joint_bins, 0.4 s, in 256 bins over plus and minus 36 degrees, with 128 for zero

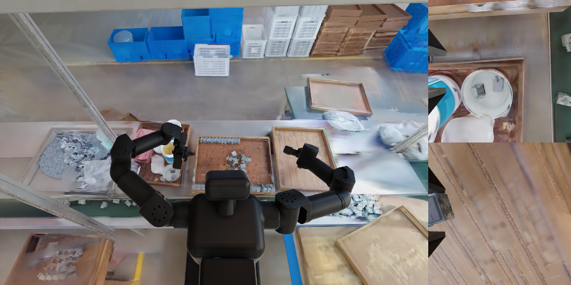R joints -61 -71 84 -90 -12 48 38, 450 -529 62, 22 -22 -95, 84 -46 30, 46. L joints -107 52 -119 -100 -20 -45 -70, 411 259 189, 6 18 -98, 7 98 18, 39. Camera -198 20 1274, 56 3 -83, 1 -100 -2

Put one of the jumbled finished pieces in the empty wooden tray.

135 136 128 140 125 122 119 83 128 128 128 128 128 128 128 93
